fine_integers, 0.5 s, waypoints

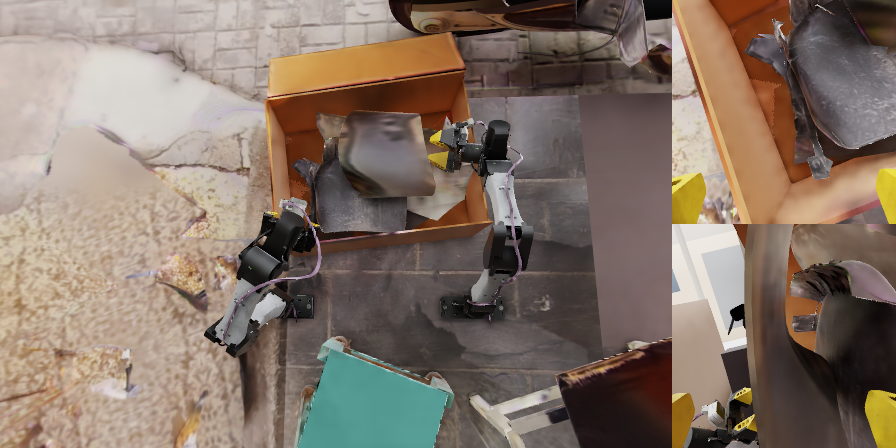R 460 -171 234, 19 98 -11, -22 -7 -97, 90. L 223 219 348, 59 -5 -80, -26 -96 -13, 89. Camera 13 11 1443, 18 8 -98, 1 -100 -8
45959,-17100,23358,-16471,3295,41,8961,22335,21914,34759,-29100,4499,-9742,8943

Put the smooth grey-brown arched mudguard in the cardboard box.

43107,-19782,26190,-16308,2697,150,8983,22363,21916,34781,-29140,4432,-9695,9006
